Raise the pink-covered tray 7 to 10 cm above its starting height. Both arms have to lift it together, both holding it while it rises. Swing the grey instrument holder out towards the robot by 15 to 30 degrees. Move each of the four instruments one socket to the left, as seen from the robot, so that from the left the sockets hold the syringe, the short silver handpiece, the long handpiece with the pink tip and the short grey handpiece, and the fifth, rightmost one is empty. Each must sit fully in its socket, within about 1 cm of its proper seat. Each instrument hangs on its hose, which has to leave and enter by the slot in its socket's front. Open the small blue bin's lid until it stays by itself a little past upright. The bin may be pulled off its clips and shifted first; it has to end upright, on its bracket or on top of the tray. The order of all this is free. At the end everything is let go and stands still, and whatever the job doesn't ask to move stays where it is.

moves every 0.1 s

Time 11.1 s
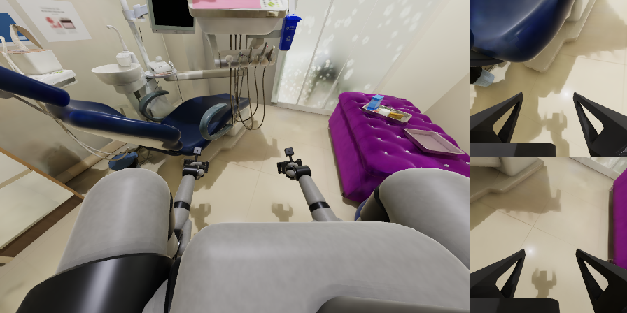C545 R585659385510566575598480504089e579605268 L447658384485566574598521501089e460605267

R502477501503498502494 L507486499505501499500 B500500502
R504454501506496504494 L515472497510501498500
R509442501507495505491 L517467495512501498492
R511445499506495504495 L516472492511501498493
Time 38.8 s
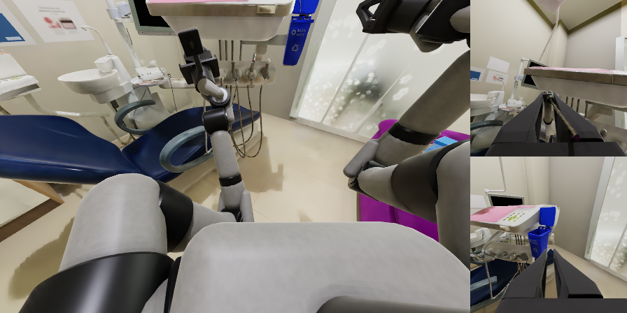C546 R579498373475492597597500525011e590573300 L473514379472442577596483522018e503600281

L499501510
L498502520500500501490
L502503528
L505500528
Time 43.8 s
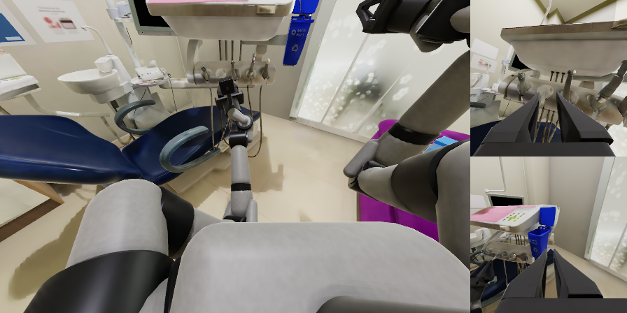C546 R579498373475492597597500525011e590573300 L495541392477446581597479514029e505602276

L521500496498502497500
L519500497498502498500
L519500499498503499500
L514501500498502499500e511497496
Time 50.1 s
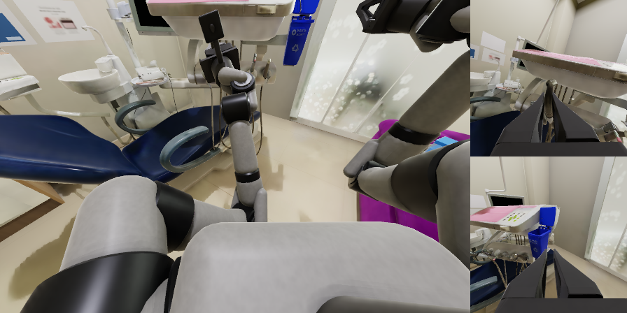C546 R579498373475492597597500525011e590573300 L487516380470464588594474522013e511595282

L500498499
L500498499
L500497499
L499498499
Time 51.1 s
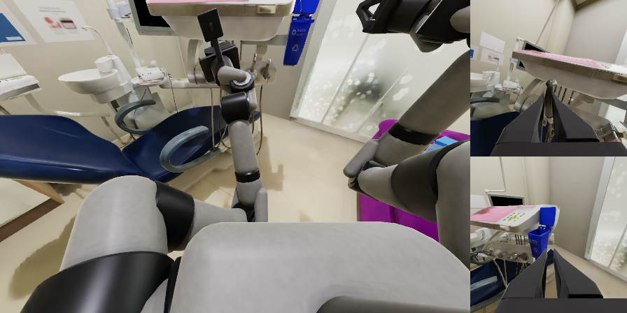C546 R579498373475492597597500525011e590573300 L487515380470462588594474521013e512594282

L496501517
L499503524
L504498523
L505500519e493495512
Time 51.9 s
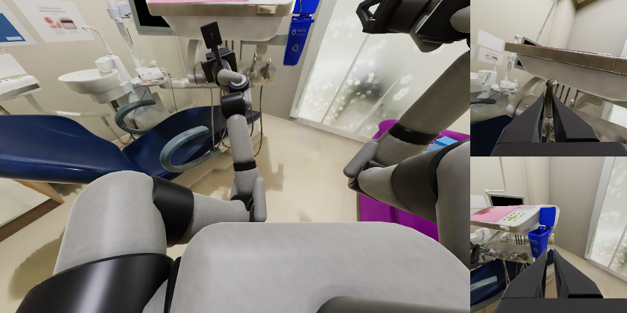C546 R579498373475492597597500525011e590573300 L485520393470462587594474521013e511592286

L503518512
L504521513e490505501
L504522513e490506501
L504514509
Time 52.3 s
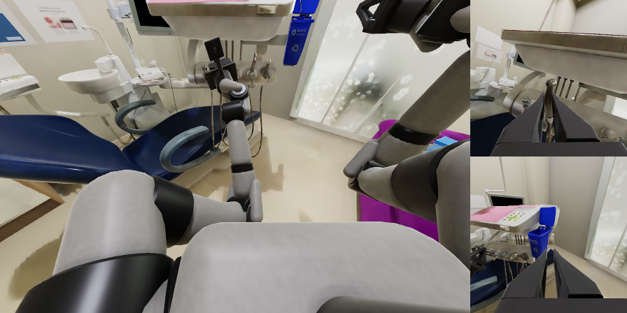C546 R579498373475492597597500525011e590573300 L486527397470462588594474521013e508594286

L503511508
L502512509
L502514510
L501512508
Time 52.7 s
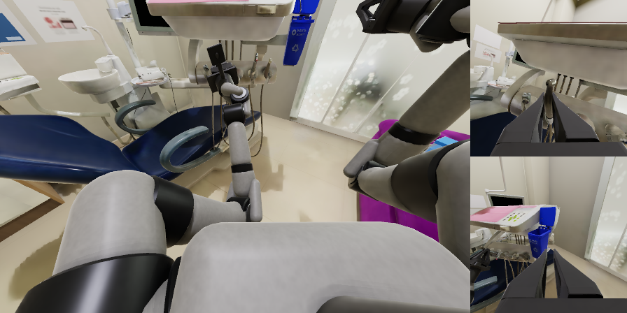C546 R579498373475492597597500525011e590573300 L487530400471462588595474520013e508594286

L500509506
L500509505
L500510506
L499510505
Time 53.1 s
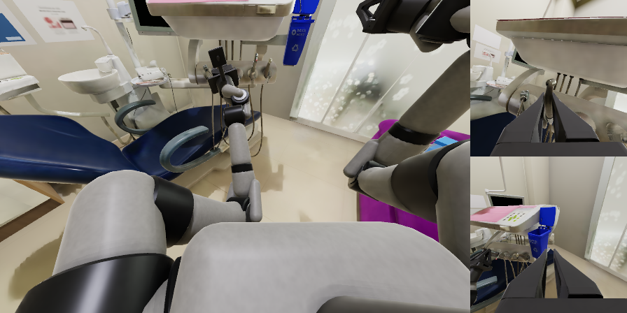C546 R579498373475492597597500525011e590573300 L487531401471461587595475520013e508594286

L499511506
L499509505
L499507504
L499505503e495501502
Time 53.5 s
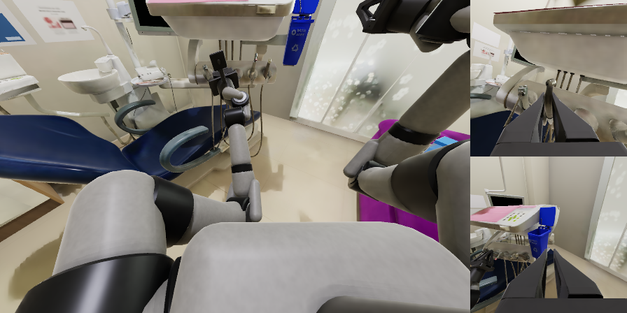C546 R579498373475492597597500525011e590573300 L487534402471462588595474520013e508594286

L498503501e495501502
L498502501
L498502501
L499502501
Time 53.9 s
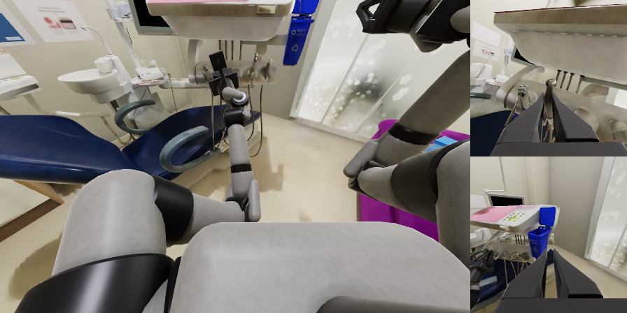C546 R579498373475492597597500525011e590573300 L487534402471462588594474520013e507594287

hold
hold
hold
hold
L499501500499499499517
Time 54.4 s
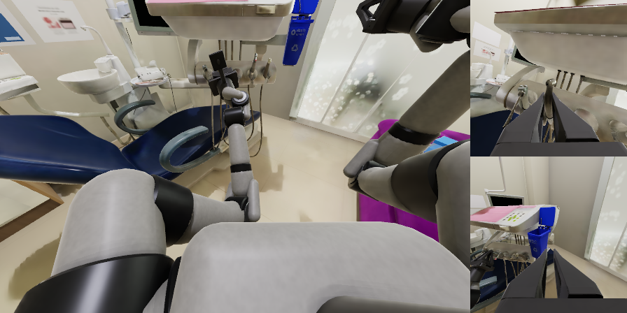C546 R579498373475492597597500525011e590573300 L487534402470462588594474521013e507594287

L499501500499499499517
L500501500500500500514
L502500501
hold
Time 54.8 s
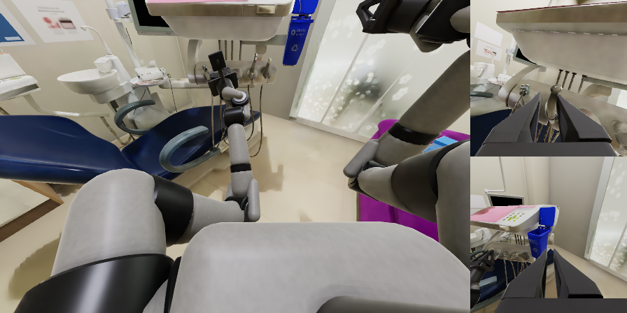C546 R579498373475492597597500525011e590573300 L486534402469463588594473522027e507594287

L502500501
L502500500
L506506488
L510512477
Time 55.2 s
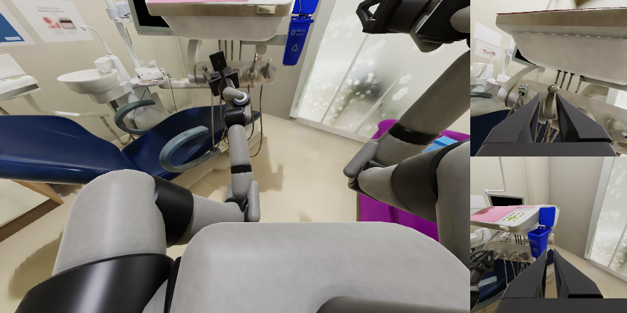C546 R579498373475492597597500525011e590573300 L488534400470462587594473520027e507595285

L514517474500500501500
L514522479499500502500
L525514486502501505500
L531507492506502507500e507504487
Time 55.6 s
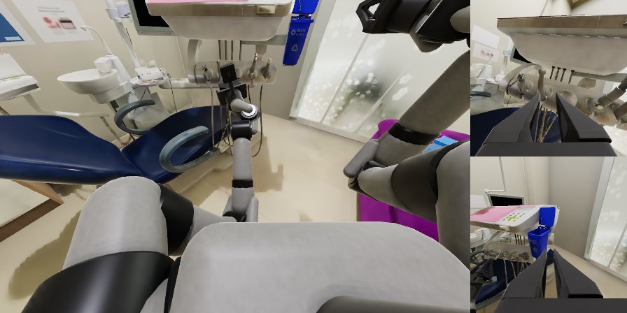C546 R579498373475492597597500525011e590573300 L497539393474458587596478518027e505601278

L530507497505502507500e511501491
L530509499503503506500
L532504498505503506500
L533502498505503506500
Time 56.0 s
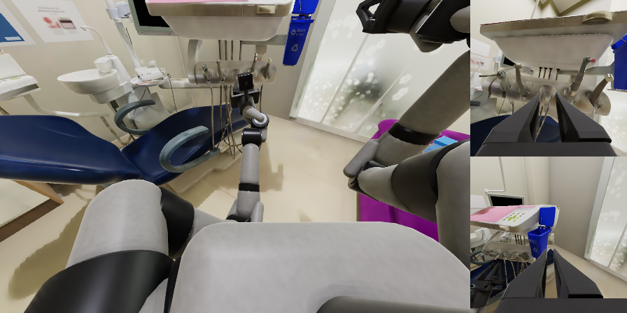C546 R579498373475492597597500525011e590573300 L510541392482450585598485512027e507601276

L528503499504502506505e506498499
L523498499505502505505e508496500
L521499500504503504500
L516501501503502504500
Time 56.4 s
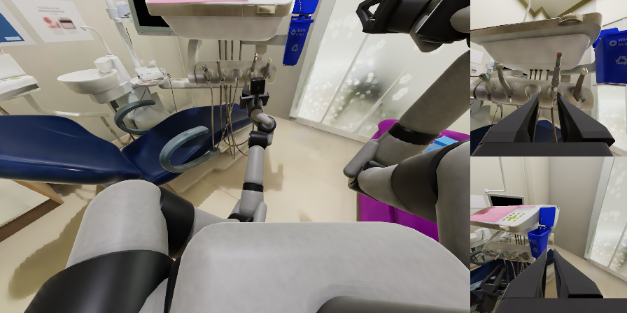C546 R579498373475492597597500525011e590573300 L519542392488445582599492509031e508600277

L511500501502501503500
L505492508
L501488515e509488513
L499488511e508490509
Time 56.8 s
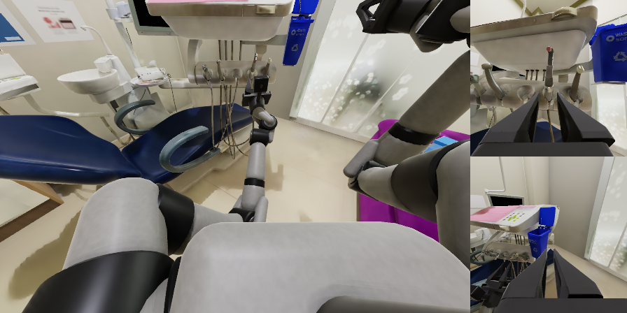C546 R579498373475492597597500525011e590573300 L521540396489444582599494509031e509598280

L501491502
L500498499
hold
hold
L499496505
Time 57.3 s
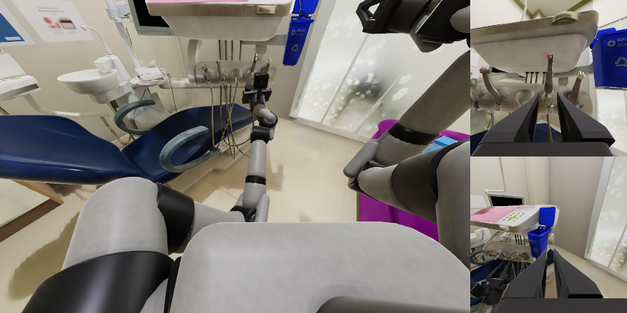C546 R579498373475492597597500525011e590573300 L521539397489443582599493508031e510596281

L499493510
L498490513
L500486512
L499490507501500500470
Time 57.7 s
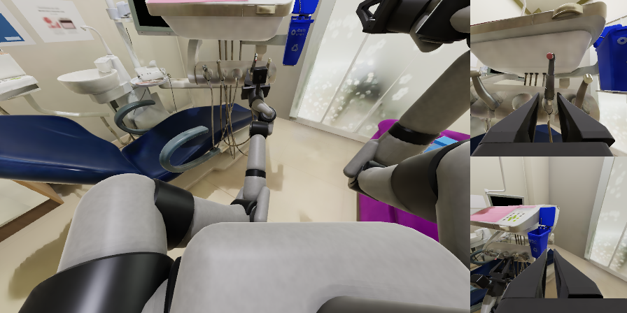C546 R579498373475492597597500525011e590573300 L520536401489443582599494509024e511594284

L501496502500500500470e496499505
L500499500500500500484e495501502
L500497500501500499485
L500497500501500499485
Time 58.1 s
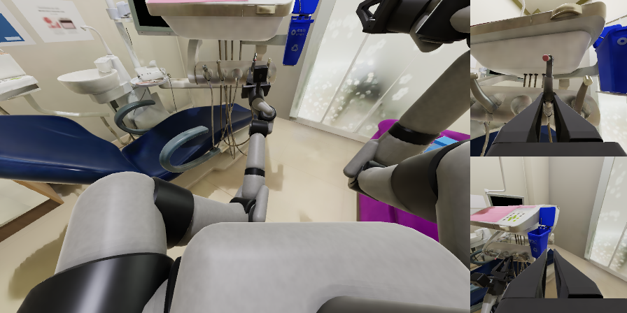C546 R579498373475492597597500525011e590573300 L520535402490443582599495509017e510593285

hold
hold
hold
hold
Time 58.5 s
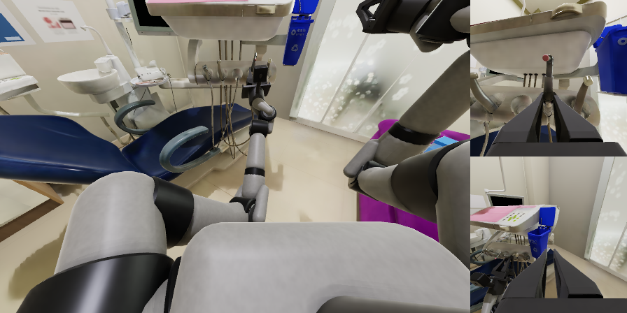C546 R579498373475492597597500525011e590573300 L520535402490443582599494509017e510593286

hold
L500493497496500501490
L500487495492499501490
L499479491489499500490
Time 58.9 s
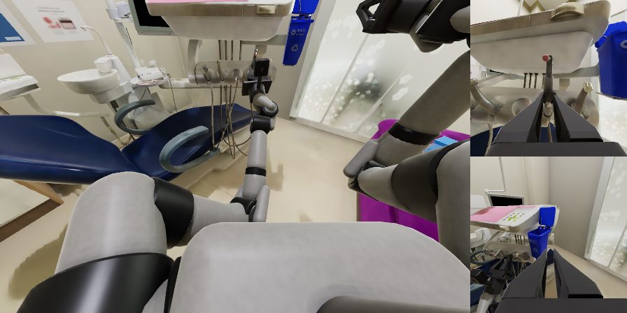C546 R579498373475492597597500525011e590573300 L520533401489448585599495510017e510593285

L499476490487500500490
L497472484492500500490e499498502
L496471481e495500503
L498472479
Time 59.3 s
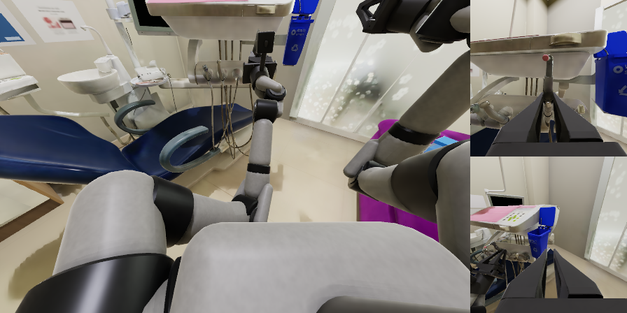C546 R579498373475492597597500525011e590573300 L520521395490459591599496510017e511592285

L499476479
L498485477
L498491476
L497499478
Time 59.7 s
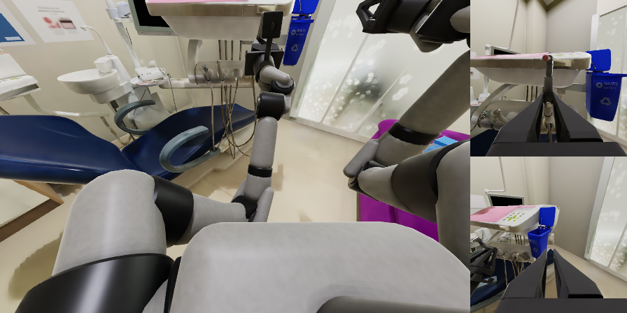C546 R579498373475492597597500525011e590573300 L521514386491457590600496508017e510593284

L496504480
L494506486
L491505491
L481505496
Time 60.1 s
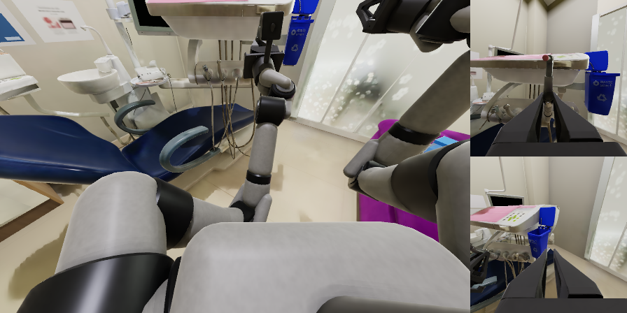C546 R579498373475492597597500525011e590573300 L519515381490458590599496509017e509595282

L477504497
L482504499e503504493
L484506501e504503493
L485506502
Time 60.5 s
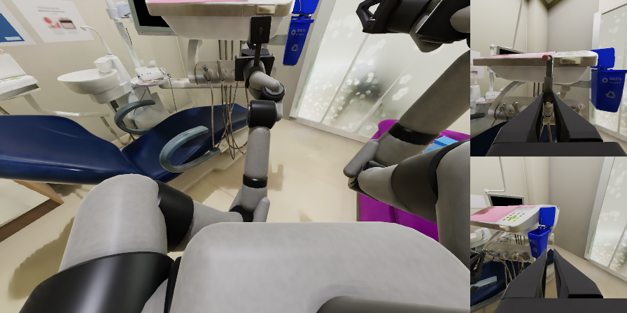C546 R579498373475492597597500525011e590573300 L513516381490459591600497509017e509597280

L483501499
L485502499
L489503500
L491504501
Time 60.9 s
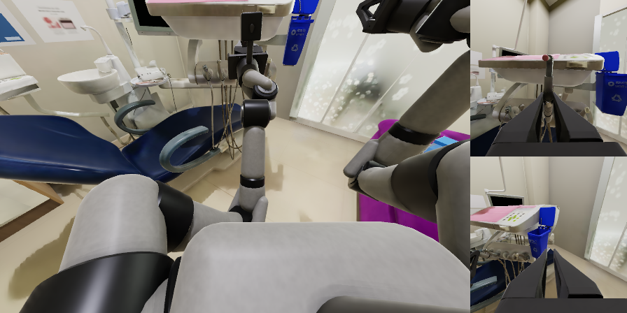C546 R579498373475492597597500525011e590573300 L509515380490458590599496509017e508597280

L491504501
L491504502
L490504502
L492504502
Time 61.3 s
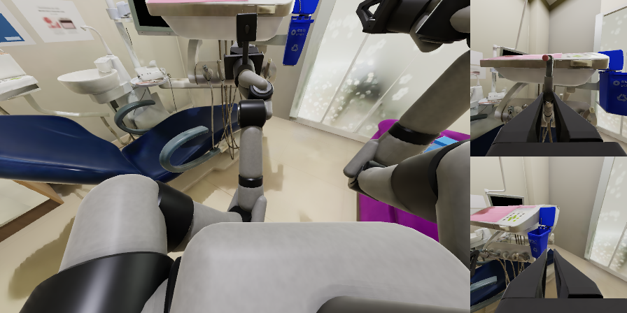C546 R579498373475492597597500525011e590573300 L506515381490458590599496510017e508597280

L495503500
L497503500
L497503500
L497503500
L498503500
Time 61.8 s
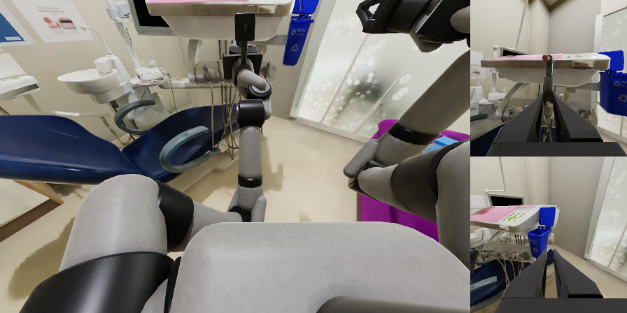C546 R579498373475492597597500525011e590573300 L506515381490458590599496510017e508597280

L498503500
L499502500
hold
hold
hold
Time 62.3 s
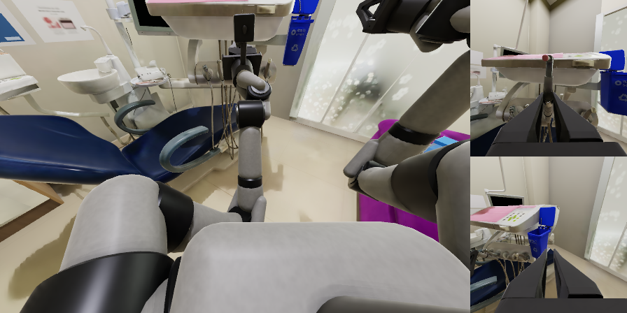C546 R579498373475492597597500525011e590573300 L506516381490458590599496510017e508597280

L499502508
L497503516
L499503523
L504497521
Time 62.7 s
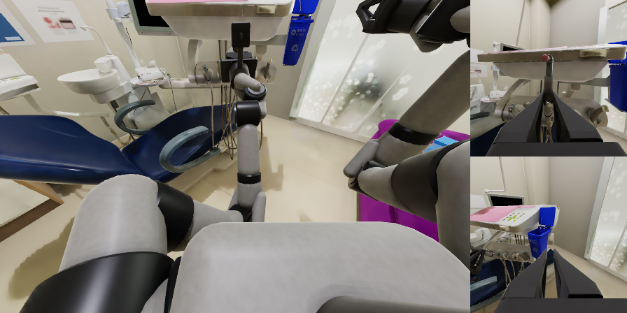C546 R579498373475492597597500525011e590573300 L503519388488460591599497512017e509597281

L504496517503502499490e494494513
L503501515e491498511
L503507512
L504512511
